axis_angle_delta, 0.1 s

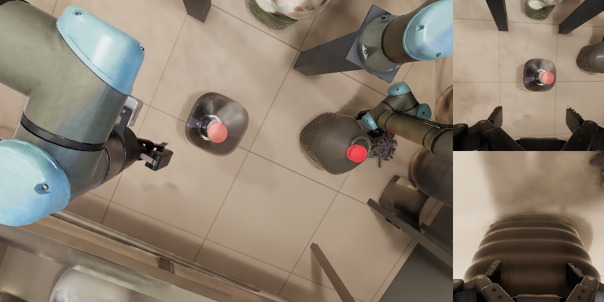R -180 -668 144, -48 26 -84, -47 -88 -1, 87. L -461 170 988, 0 -12 -99, 0 -99 12, 87. Camera -314 85 1531, -18 -14 -97, 43 -90 5

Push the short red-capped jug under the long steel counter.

right position: 0.1 -0.1 0.0; rotation: 0.27 0.96 -0.08 0.7; gripper: 8.8
left position: 0.0 0.0 0.0; rotation: 0.55 -0.77 0.34 0.1; gripper: 8.7
